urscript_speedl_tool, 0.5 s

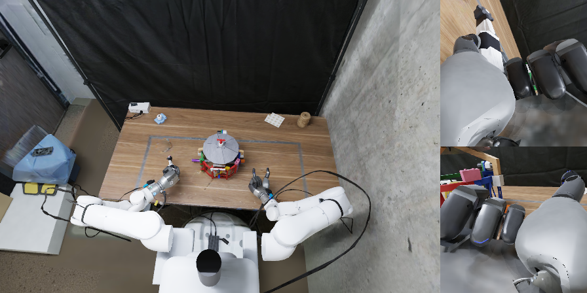R 244 1255 597, -8 -45 89, 71 -65 -27, 83, tips -84 -117 230, -81 -216 229, -31 -138 134, -12 -143 127, 7 -146 125. L -279 1261 604, -23 32 92, 91 -27 32, 34, tips -53 149 220, -54 195 221, -18 147 127, 0 153 117, 17 159 112. Camera 1378, 1 86 51, 100 -1 0

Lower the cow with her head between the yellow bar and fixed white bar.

speedl(in_tool([0.000, 0.000, 0.000, 0.00, 0.00, 0.00]), a=5) # right
rq_move(29) # right
set_thumb([0.000, 0.000, 0.000]) # right
set_index([0.000, 0.000, 0.000]) # right
set_middle([0.000, 0.000, 0.000]) # right
set_ring([0.000, 0.000, 0.000]) # right
set_little([0.000, 0.000, 0.000]) # right
speedl(in_tool([-0.040, 0.059, -0.091, 0.12, -0.06, -0.06]), a=5) # left
rq_move(255) # left
set_thumb([0.000, 0.000, 0.000]) # left
set_index([0.000, 0.000, 0.000]) # left
set_middle([0.000, 0.000, 0.000]) # left
set_ring([0.000, 0.000, 0.000]) # left
set_little([0.000, 0.000, 0.000]) # left
